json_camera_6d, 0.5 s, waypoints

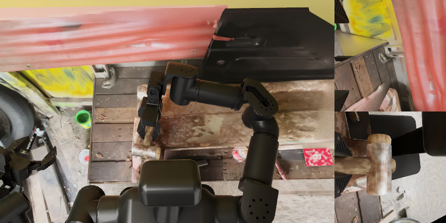R -72 96 1050, -9 73 67, -99 -14 2, 31. L -462 112 1018, 27 -52 81, 94 31 -12, 108. Camera 1297, 0 -34 -94
{"right": {"position": [-0.072, 0.096, 1.050], "rotation": [-0.114, 0.663, -0.740, -0.989, -0.143, 0.025], "gripper": 0.031}, "left": {"position": [-0.462, 0.112, 1.018], "rotation": [0.189, -0.794, -0.578, 0.943, 0.311, -0.119], "gripper": 0.108}}

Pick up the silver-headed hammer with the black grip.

{"right": {"position": [-0.070, 0.096, 1.056], "rotation": [-0.106, 0.696, -0.711, -0.994, -0.104, 0.047], "gripper": 0.000}, "left": {"position": [-0.462, 0.112, 1.018], "rotation": [0.189, -0.794, -0.578, 0.943, 0.311, -0.119], "gripper": 0.108}}
